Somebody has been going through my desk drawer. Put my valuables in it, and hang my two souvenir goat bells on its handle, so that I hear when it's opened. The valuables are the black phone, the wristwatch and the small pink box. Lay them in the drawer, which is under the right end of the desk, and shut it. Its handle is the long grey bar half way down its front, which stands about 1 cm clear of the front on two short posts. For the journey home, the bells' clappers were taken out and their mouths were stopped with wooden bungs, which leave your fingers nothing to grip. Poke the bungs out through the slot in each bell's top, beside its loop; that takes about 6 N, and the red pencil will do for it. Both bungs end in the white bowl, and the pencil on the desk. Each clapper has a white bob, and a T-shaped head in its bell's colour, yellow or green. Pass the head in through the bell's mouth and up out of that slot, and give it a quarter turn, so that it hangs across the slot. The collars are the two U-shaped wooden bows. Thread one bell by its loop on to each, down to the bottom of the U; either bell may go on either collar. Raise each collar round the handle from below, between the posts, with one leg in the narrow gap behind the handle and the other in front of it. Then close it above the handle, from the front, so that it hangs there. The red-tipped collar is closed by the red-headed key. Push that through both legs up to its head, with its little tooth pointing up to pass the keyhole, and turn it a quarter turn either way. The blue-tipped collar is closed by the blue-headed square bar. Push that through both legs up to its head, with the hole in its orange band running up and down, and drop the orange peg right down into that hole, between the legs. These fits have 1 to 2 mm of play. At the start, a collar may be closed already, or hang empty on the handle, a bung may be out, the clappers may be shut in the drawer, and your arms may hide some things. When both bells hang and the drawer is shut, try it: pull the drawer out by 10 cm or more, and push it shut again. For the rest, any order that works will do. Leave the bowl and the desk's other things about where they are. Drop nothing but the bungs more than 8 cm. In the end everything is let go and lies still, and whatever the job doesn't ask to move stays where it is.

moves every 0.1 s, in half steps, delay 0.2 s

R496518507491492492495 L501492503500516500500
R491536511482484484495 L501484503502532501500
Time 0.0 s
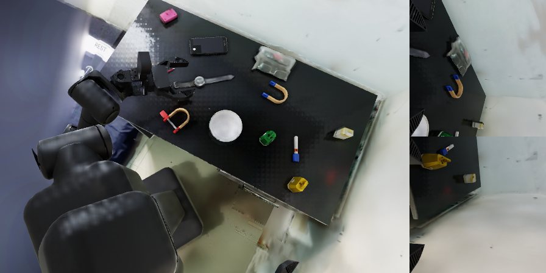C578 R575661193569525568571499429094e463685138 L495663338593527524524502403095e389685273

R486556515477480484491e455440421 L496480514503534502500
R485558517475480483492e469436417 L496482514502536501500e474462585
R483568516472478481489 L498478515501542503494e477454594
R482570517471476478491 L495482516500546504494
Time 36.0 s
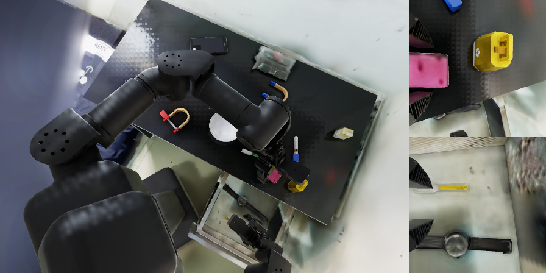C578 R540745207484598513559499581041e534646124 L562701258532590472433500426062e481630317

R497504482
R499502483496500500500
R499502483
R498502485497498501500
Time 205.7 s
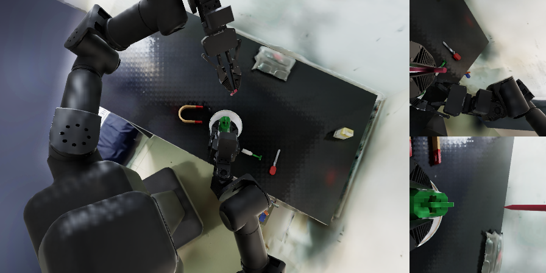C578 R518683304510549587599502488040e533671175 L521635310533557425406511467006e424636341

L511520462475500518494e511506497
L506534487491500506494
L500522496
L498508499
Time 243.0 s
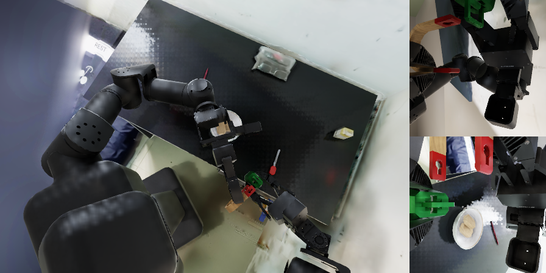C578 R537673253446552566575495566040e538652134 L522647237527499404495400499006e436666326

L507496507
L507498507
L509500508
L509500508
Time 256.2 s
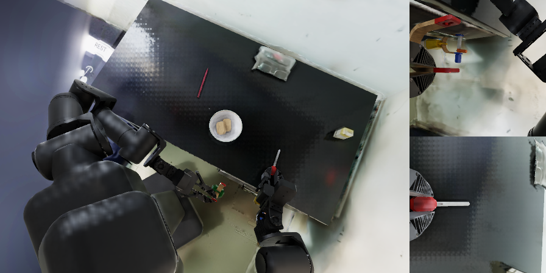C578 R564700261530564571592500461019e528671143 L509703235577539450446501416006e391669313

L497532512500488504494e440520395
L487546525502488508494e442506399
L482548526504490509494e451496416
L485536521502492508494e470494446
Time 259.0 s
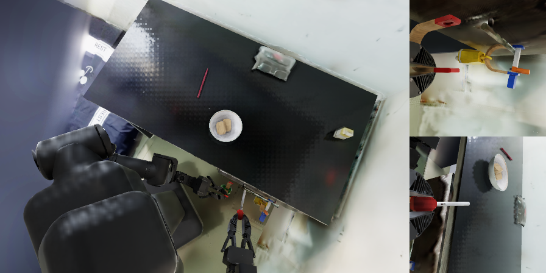C578 R529693220518546587597506477019e481638095 L525755235584541465461500408006e399690272

R508618425479518499490 L556496473
R510616452480514497490 L544494478
R514608473483510497490 L535494484
R511584497492504498490e514558516 L528498489e533504515
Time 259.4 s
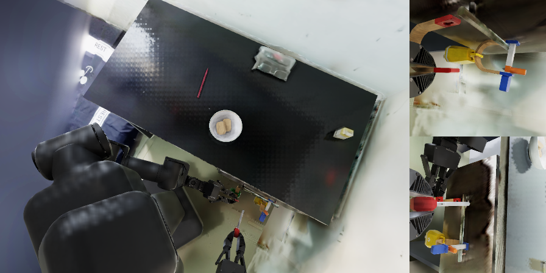C578 R529714203528557577593503464019e470635095 L536754230584541465461500408006e409693272

R508568510e507558519 L526496488e531504522
R505536510 L513498494
R505510503 L505498496
hold
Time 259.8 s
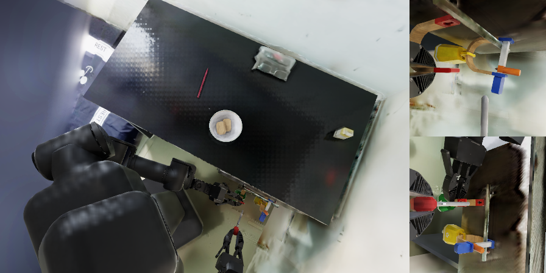C578 R531730203531561573592500461019e472644098 L542754228584541465461500408006e414694273

hold
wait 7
L502496501e496500491
L506488506503502499494e490500470
L505486510e487500464
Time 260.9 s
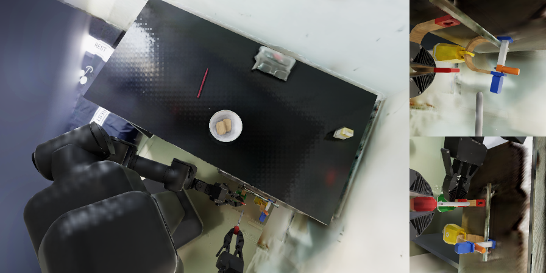C578 R531730203531561573592500461019e473645098 L542753228584541465461500408006e415694272

L503494511e491500480
L499502506
hold
hold
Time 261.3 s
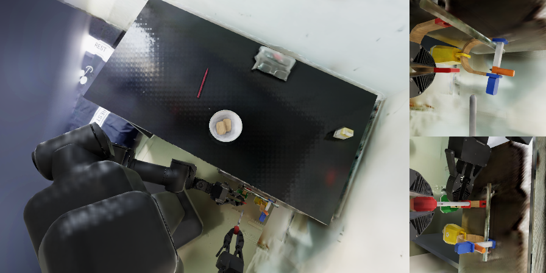C578 R531730203531561573592500461019e473645098 L543752229584541464460501408006e414694268

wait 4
R501502503 L502496501503500499494
R501502506 L502494501
R500504507 L500482500
R500504507 L498474499e498498534
R500504507 L499470497e501498540
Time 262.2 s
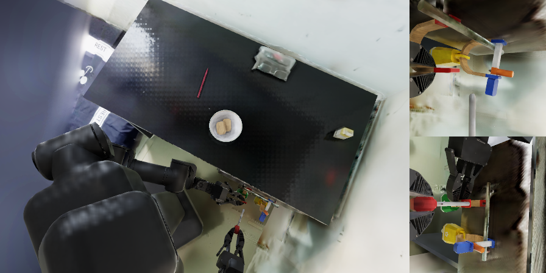C578 R532730204531561573592499461019e473646098 L543751229584542465461502408006e413694269

R500504504501500503490 L502472497
R500504504 L501476494
R498504503 L501488498
R496502502 L498492499e505498522
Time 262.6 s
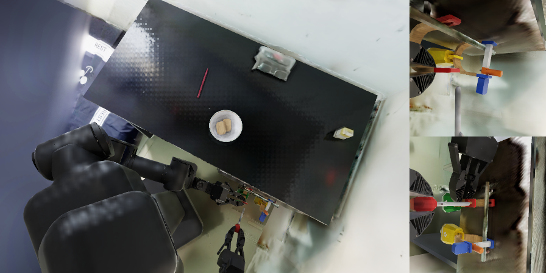C578 R532731205531560573592500461019e474647099 L543746229584542465461503408006e413693273

R496504502 L498490499e505498526
R498504503 L501486498
R498502503 L500484496
R498502503 L499488497
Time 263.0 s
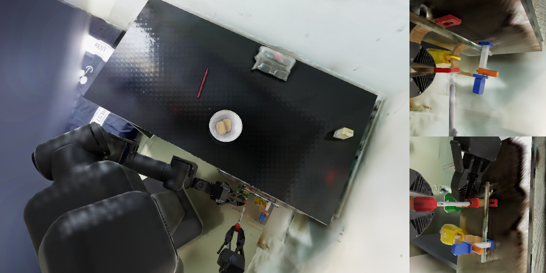C578 R532731205531560573592500461020e474648099 L543744229584542465461502408006e413693276

L499492497e506498518
Le506498518
hold
hold
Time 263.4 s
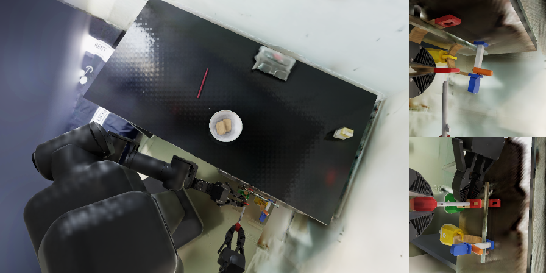C578 R533731206531560573592500461020e474649099 L543742229584542465461502408006e413693278

hold
hold
hold
R501500503
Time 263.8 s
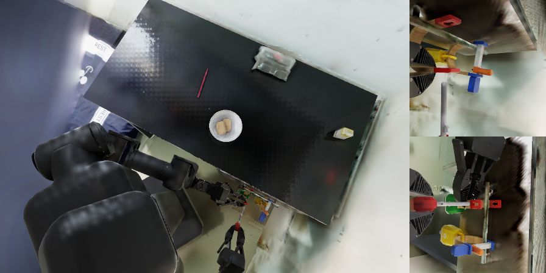C578 R532731206531561573592501461020e474649099 L543742229584542465461502408006e413693279

R503500507503502499490
R504500509
R505502508
R504500505
hold
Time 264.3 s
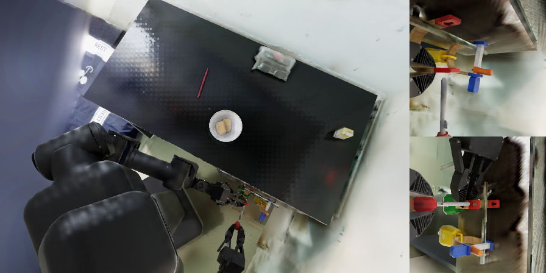C578 R533732207531560574592501460020e474650100 L543742229584542465461502408006e414693279

hold
hold
R502500504
R504498505
R505498508
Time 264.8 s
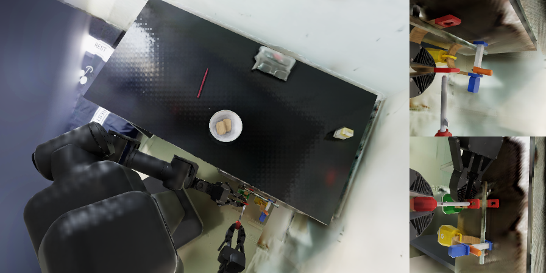C578 R533732207532560574592501460020e475650100 L543742229584542465461502408006e414693279

R505498510
R505496515
R503496511
R505496510 L499498494
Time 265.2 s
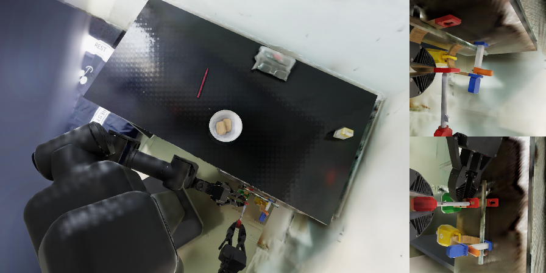C578 R534732209531560573592501460020e475652101 L543742229584542466461503408006e414693279

R500500500500500500490 L499498494
R500500500 L499498494
hold
hold
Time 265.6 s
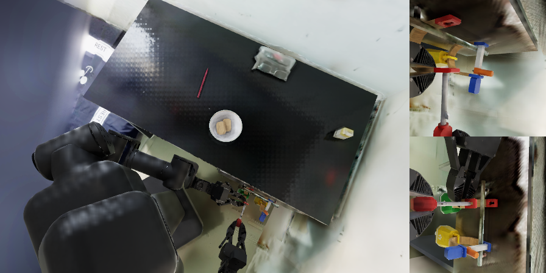C578 R534732210531560573592501460020e476652101 L543742229584542465460503408006e414693279

hold
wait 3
R502498504498500499490
R503496507496498500490
R505496510
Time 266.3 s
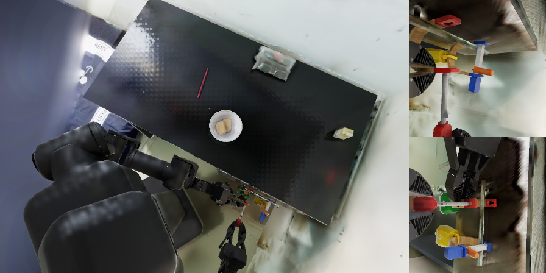C578 R534732210531561573592501460020e476653101 L543742229584542465460502408006e413693279

R505498510
R504498509
R504498509
R504500512
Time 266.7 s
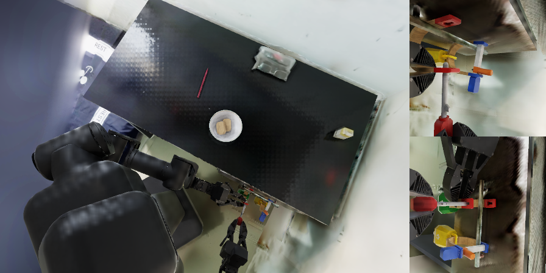C578 R535732211531562572592500461019e478654102 L543742229584542465461502408006e413693279

R504500512
R504500512
R504500512
R504500512
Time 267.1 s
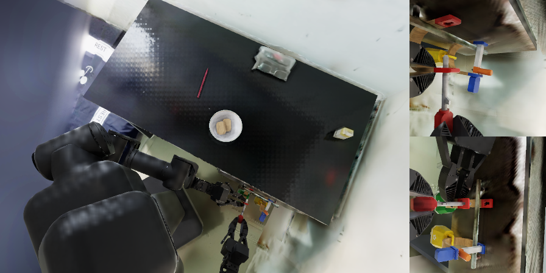C578 R536732214531562572592500461019e479656103 L543742229584542465461502408006e413693279

R504500512
R504500512
R503500511
R503500511
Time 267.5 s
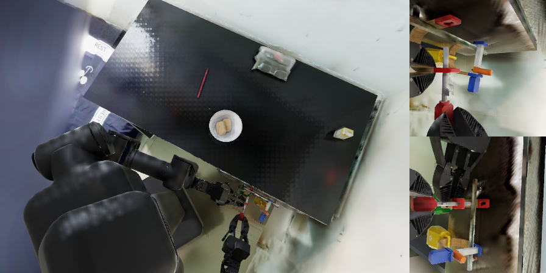C578 R537732216531562572592500461019e480658104 L543742229584542465461502408006e413693279

R504500512
R504500512
R503500511
R503502511
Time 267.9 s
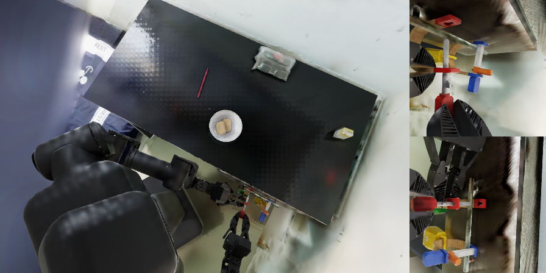C578 R538732218531562572592500461019e481660105 L543742229584542465461502408006e413693279

R504502512
R505502510
R504502509
R504502509
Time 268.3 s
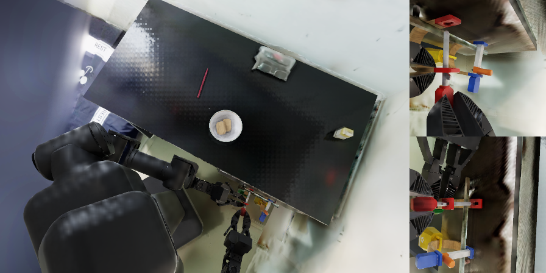C578 R539731221531562572592500461019e482662107 L543742229584542465461502408006e413693279

R503502511
R503502511
R504502509
R501502506
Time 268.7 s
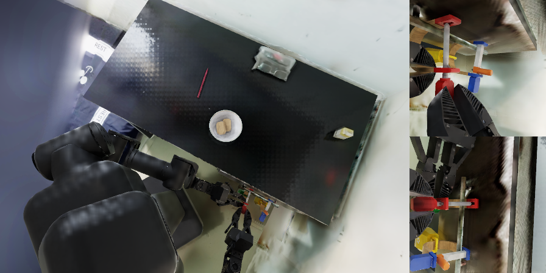C578 R540731223531562572592500461019e483664108 L543742229584542465461502408006e413693279

R501502503
R501502503
R501502506
hold
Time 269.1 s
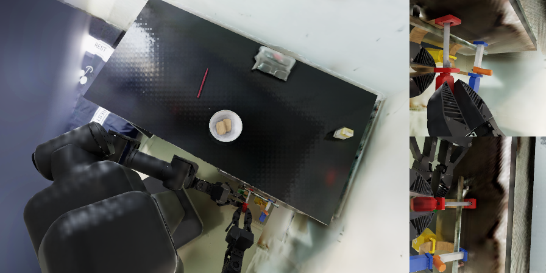C578 R541731224531562572592500461019e484665109 L543742229584542465461502408006e413693279

hold
hold
hold
hold
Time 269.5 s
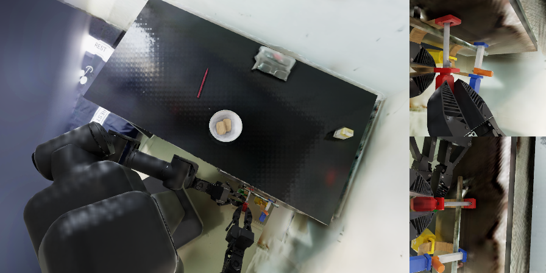C578 R541732225531562572592500461019e484666110 L543742229584542465461503408006e413693279

hold
R500500500507500516490
R501500498512500531490
R504500498514500534490
R504498498517500534490
R503498499517500534490
R504498500514500534490
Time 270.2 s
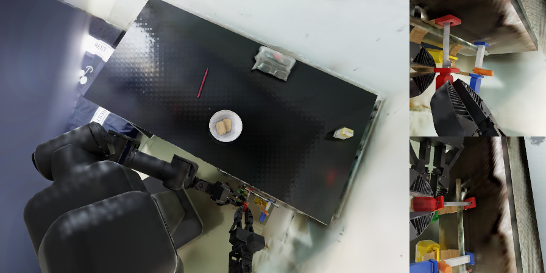C578 R540732224518560578590523462019e485666110 L543742229584542465461502408006e413693279

R504498500514498534490
R504498500517498534490
R504500500517500534490
R504500500516500535490
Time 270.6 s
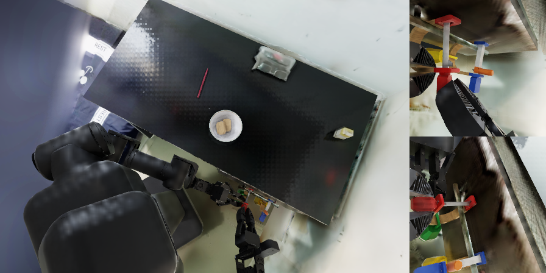C578 R541731224502554584581549467019e489668113 L543742229584542465460502408006e413693279

R504500500514500534490
R503500502514500534490e518520525
R503500502516500535490e518522528
R503500502516500535490
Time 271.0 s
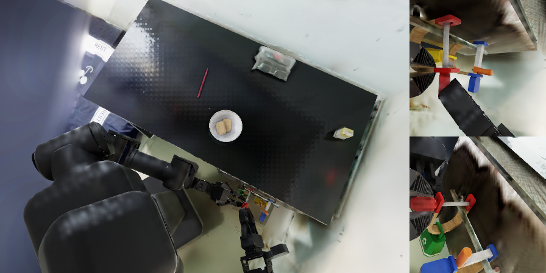C578 R541731224489543589565571474019e493671116 L543742229584542465461502408006e413693279

R503502502516500535490
R502502501516500535490
R502502501514500534490
R503502502514500534490
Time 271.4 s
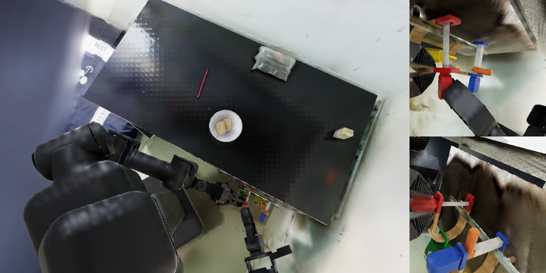C578 R541731224479528594544588483020e498675122 L543742229584542465461502408006e413693279

R503502502516500535490
R502502501516500535490
R502502501514500534490
R503502502514500534490
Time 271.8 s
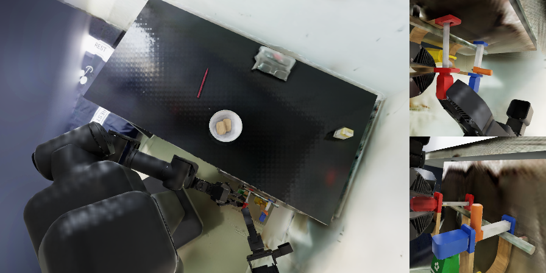C578 R541731224473511596519598494020e504677128 L543742229584542465460502408006e413693279

R503502502509500520490
R503502502
R503502499
hold
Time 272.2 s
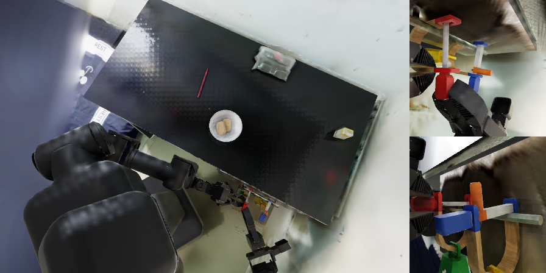C578 R541731224472499596501600502020e509679134 L543741229584542465461502408006e413693279

hold
R502506501 L500506500
R502512501 L500512500
R503510499 L500510500502500501509
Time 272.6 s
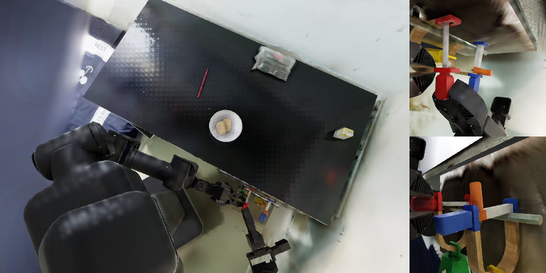C578 R541732224472499596501600502020e509679134 L543742229584542465461502408006e414693279

R503508499 L500508500
R502504501 L500504500501500498514
L499502502500500500506e504498512
L498504503e504498512
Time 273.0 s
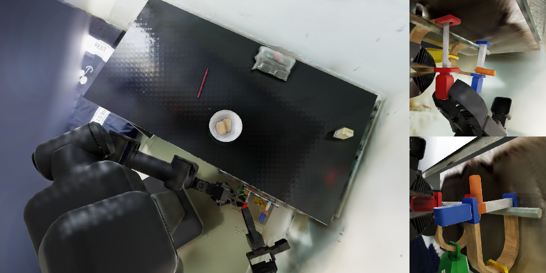C578 R542733224472498596501600502019e509679135 L543743229584542465461503408007e414693279

L499506506
L499506506
L499506506
L489502507
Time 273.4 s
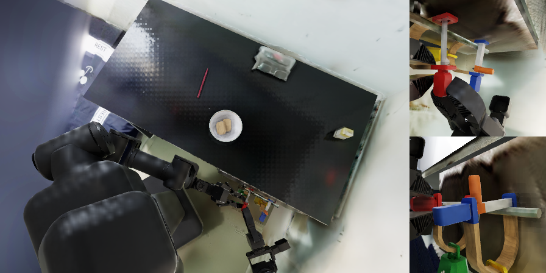C578 R542733224472498596501600502019e509679135 L543743228584541465460502408013e414693280

L479496511
L463490517
L454484521
R499502497499500502514 L439474523
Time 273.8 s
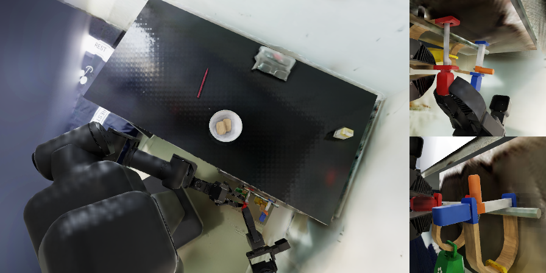C578 R542733224472498596501600502019e509679135 L541741229584541465460503408012e411692281

R499502497499500502510 L429464524499498502500
R495500490500500500519 L424456524497498501500
R490494482502500501514 L424452524
R484490465499504502509 L427440523499502502500
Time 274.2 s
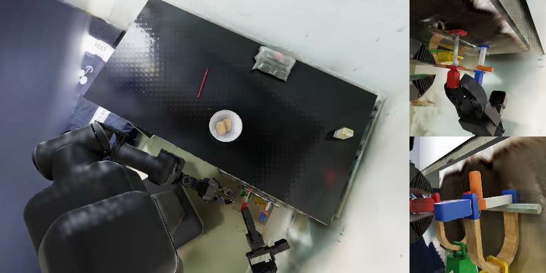C578 R541734224472500596501600501028e509679135 L528734233584541465460502408012e400687287

R483486455497508501500 L430428518499506502500
R495484466490520501500 L447422517498508499500
R511478486483530501500 L460426515498508496500
R514472492482534503500 L478432517496506491500
